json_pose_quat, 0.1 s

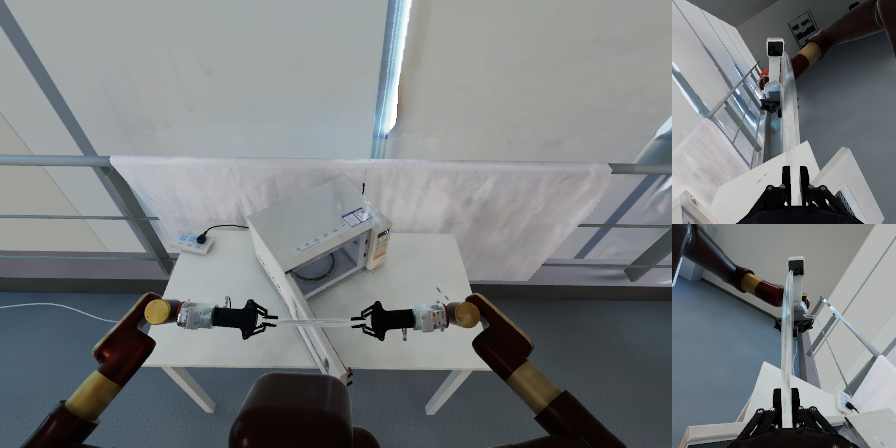R 332 -97 392, -7 100 -3, 86 8 50, 9. L 332 101 395, -6 -100 -3, -86 7 -50, 9. Camera -52 -39 1168, 68 -1 -74, 0 -100 2
{"right": {"position": [0.332, -0.097, 0.392], "rotation": [0.371, -0.338, -0.635, -0.588], "gripper": 0.009}, "left": {"position": [0.332, 0.101, 0.395], "rotation": [0.366, 0.341, -0.632, 0.591], "gripper": 0.009}}

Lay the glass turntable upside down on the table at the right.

{"right": {"position": [0.332, -0.097, 0.400], "rotation": [0.453, -0.415, -0.580, -0.535], "gripper": 0.000}, "left": {"position": [0.330, 0.101, 0.400], "rotation": [0.452, 0.418, -0.578, 0.535], "gripper": 0.000}}
